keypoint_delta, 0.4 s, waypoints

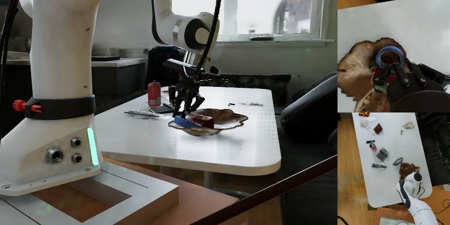R 35 233 1023, -29 95 -5, -80 -21 57, 29. Camera 301, 0 21 98, 100 0 0

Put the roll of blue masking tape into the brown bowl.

R511415502531507476467491521
